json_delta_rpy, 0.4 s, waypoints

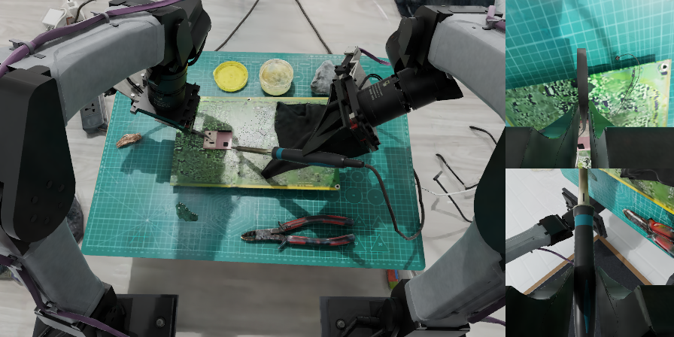R 242 -92 144, -18 82 -55, -26 -58 -78, 21. L 333 126 46, 4 23 -97, 97 -26 -2, 8. Camera 23 -8 631, 36 1 -93, 1 -100 -1

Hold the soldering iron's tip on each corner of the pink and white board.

{"right": {"position": {"x": 1.9, "y": 3.0, "z": 3.1}, "rotation": {"roll": 2.6, "pitch": -2.6, "yaw": 1.1}, "grip": 0.00}, "left": {"rotation": {"roll": 0.0, "pitch": 0.1, "yaw": 0.1}, "grip": 0.00}}
